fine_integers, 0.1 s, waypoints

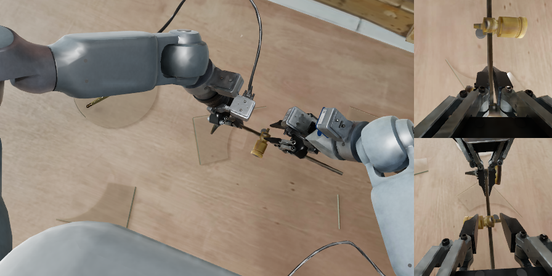R 415 -27 176, 5 63 -77, 100 -7 0, 32. L 421 44 121, -2 -46 -89, -100 5 0, 7. Camera 111 4 1199, 23 9 -97, 37 -93 0
41484,-2664,17595,-18964,-17683,-6796,3204,42075,4403,12084,19006,-20048,4599,695

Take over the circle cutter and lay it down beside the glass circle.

41215,-5536,20609,-18445,-17165,-7541,3158,41118,11781,11923,20589,-18746,4958,0
